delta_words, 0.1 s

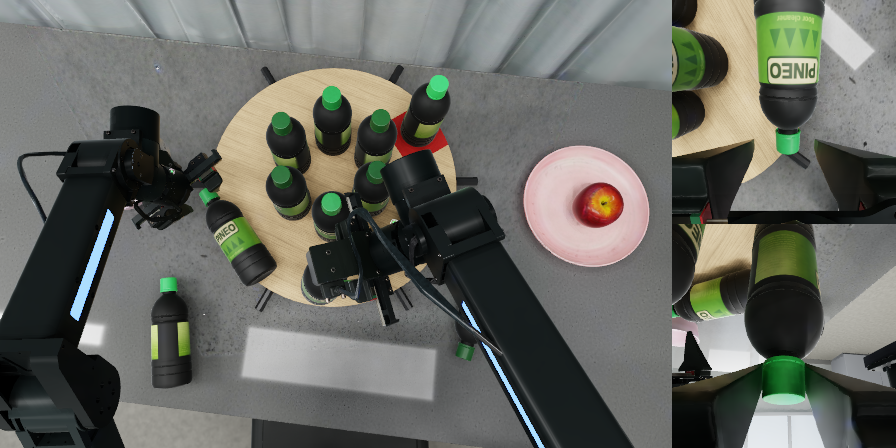R -12 606 43, -68 71 -20, 26 -2 -96, 29. L -232 729 178, 21 98 8, -80 22 -56, 57. Camera 853, -1 98 18, 100 1 0

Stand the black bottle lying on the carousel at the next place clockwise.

R right 0 close 11 L left 8 away 6 tipaway 1 tipleft 2 open 1
